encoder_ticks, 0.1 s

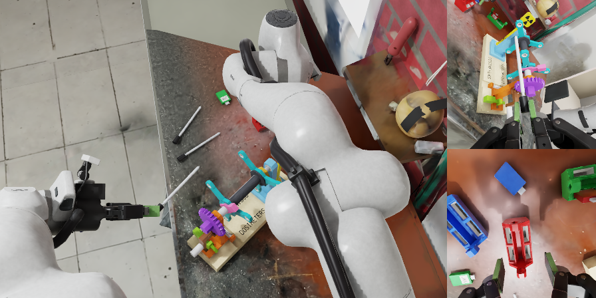R joints 13 53 -21 -73 20 123 67, 750 -258 68, 1 0 -100, -98 -22 -1, 60. L joints -10 13 22 -131 -69 97 86, 475 94 205, -4 -92 -39, -50 -32 81, 13. Camera 2 62 1208, 50 -13 -86, -25 -97 0
2191,2647,1806,1215,2271,3444,2814,60,1937,2197,2294,556,1265,3151,3024,13

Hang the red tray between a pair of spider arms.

2183,2666,1809,1237,2274,3440,2816,61,1937,2197,2294,556,1265,3151,3024,0
